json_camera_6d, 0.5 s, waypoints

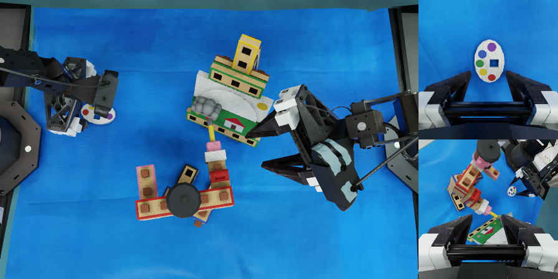R 83 17 556, -78 23 59, -49 -81 -34, 52. L -263 -66 787, 14 24 96, -18 96 -21, 63. Camera 770, 1 -23 -97
{"right": {"position": [0.083, 0.017, 0.556], "rotation": [-0.397, 0.546, -0.738, -0.487, -0.806, -0.335], "gripper": 0.052}, "left": {"position": [-0.263, -0.066, 0.787], "rotation": [0.974, 0.143, -0.176, -0.180, 0.960, -0.214], "gripper": 0.063}}

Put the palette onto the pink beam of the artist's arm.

{"right": {"position": [0.082, 0.016, 0.556], "rotation": [-0.396, 0.547, -0.737, -0.488, -0.806, -0.336], "gripper": 0.052}, "left": {"position": [-0.263, -0.064, 0.789], "rotation": [0.972, 0.144, -0.186, -0.184, 0.958, -0.221], "gripper": 0.000}}
